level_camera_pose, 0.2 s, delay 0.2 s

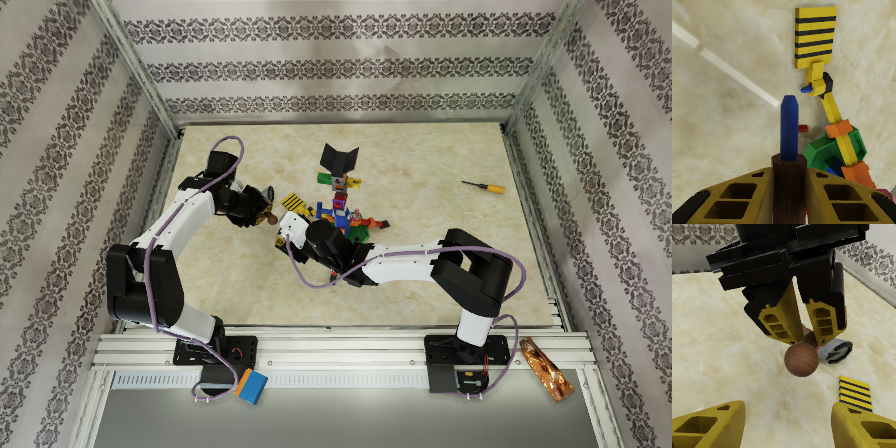R -139 804 428, -73 36 58, 55 -21 81, 44. L -206 828 499, 44 85 30, 61 -52 60, 17. Camera 966, -2 87 49, 100 2 0
R465701357427536558555479581044 L448707375544585530561448560017

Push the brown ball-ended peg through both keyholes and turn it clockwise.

R466701359429534562557477578043 L449707375544585530560448560000
